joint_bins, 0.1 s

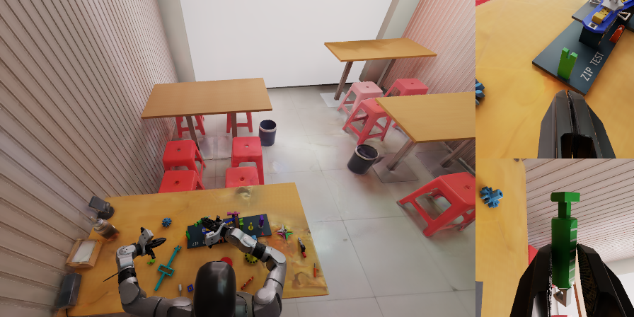R joints -61 -31 50 -4 -10 7 11, 348 95 203, 52 85 -7, 34 -13 93, 18. L joints -39 81 -36 45 -60 -1 -80, 306 288 130, 50 -71 -50, -78 -62 10, 0. Camera -74 -67 1085, 67 -2 -74, -6 -100 -3

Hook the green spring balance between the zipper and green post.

122 144 130 133 131 154 132 9 125 126 127 133 130 127 124 0
